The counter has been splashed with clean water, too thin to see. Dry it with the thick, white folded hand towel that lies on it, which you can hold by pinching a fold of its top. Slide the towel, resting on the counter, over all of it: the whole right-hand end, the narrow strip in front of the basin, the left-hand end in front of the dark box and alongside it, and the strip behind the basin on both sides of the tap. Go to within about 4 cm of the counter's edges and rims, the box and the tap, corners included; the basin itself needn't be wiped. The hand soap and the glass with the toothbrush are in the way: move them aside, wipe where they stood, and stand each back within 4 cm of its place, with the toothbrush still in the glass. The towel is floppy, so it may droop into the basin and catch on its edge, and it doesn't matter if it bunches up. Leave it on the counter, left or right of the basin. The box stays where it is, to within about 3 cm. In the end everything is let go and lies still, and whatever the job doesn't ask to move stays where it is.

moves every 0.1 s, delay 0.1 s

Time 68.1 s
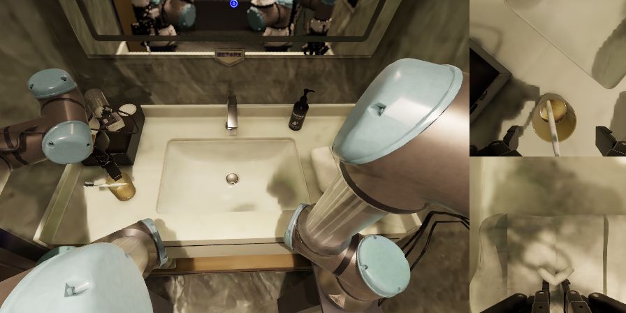C553 R609673372507600500400507495016 L412656351501600501567500425088

L500501498
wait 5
L499506501
L498512501
L497517501
L497521501
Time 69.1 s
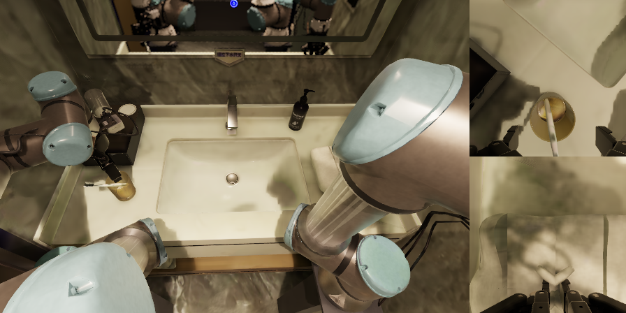C553 R609673372507600500400507495016 L412658350501600500567500426088

L497522501
L497519501
L498518501
L499517501
L499516500
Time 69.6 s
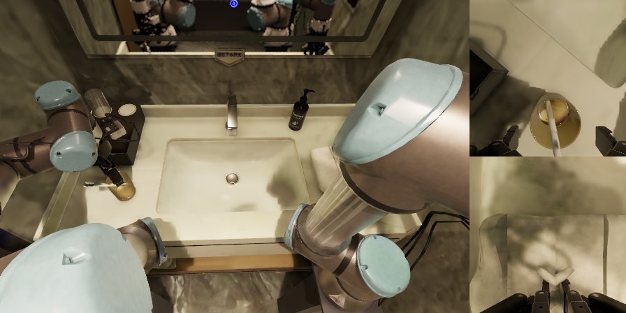C553 R609673372507600500400507495016 L412663350501600500567500426088

L500516500
L500515500
L500514500
L500512500
L499511500
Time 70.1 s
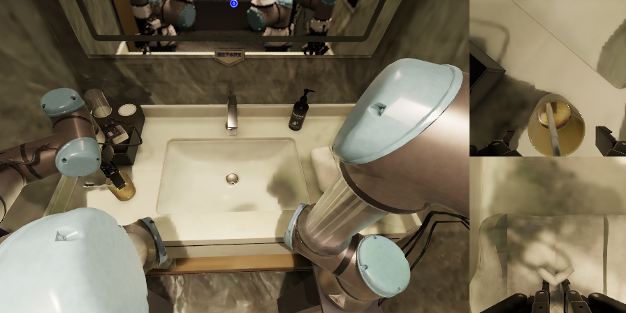C553 R609673372507600500400507495016 L412668350501600500567500426088

L499510501
L499509501
L500508501
L500508500
L500507500
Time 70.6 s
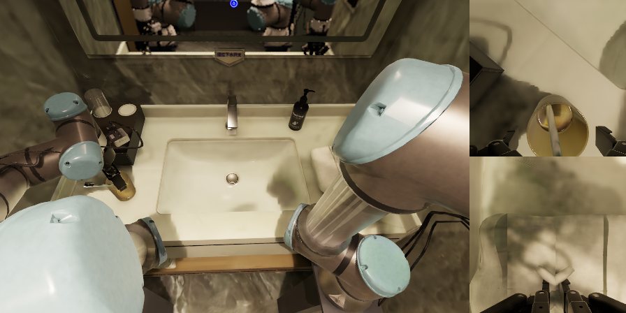C553 R609673372507600500400507495016 L411671350501600500567500426088

L500506500
L500506500
L500505500
L500505500
L500505500
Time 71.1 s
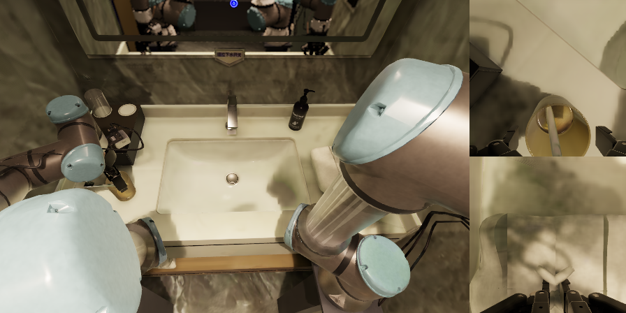C553 R609673372507600500400507495016 L411673350501600500567500426088

L500505500
L500505500
L500505500
L500504501
L500504501
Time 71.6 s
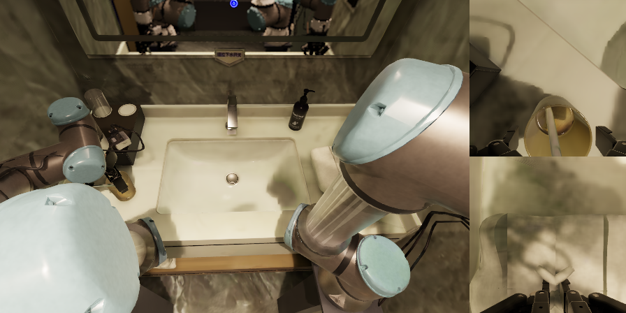C553 R609673372507600500400507495016 L411674350501600500567500426088

L500504501
L500504500
L500503500
L500502500
L500501500500501500460
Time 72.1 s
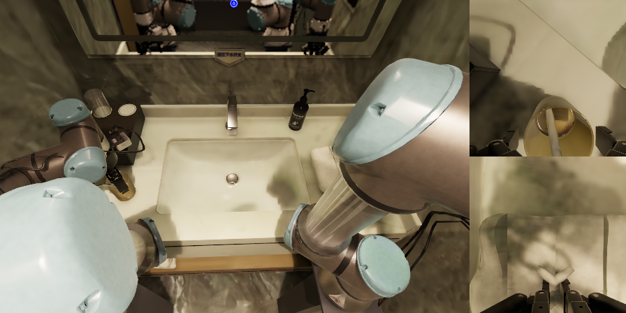C553 R609673372507600500400507495016 L411675350501600500567500426088

L500501500500501500460
L500501500500501500460
hold
L500500500500500500460
L500500500500500500460
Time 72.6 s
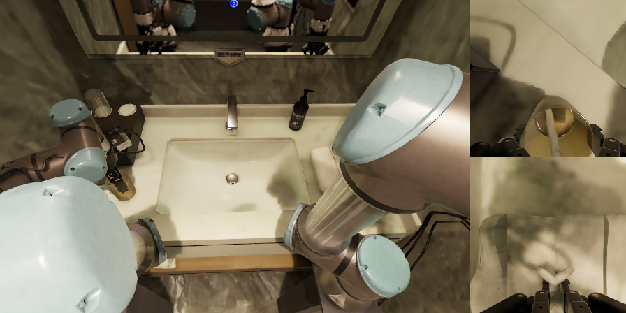C553 R609673372507600500400507495016 L411675350501600500566500425072

L500500500500499500460
L500500500500500500460
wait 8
L500491500
L500483500
L501461499
L500441500
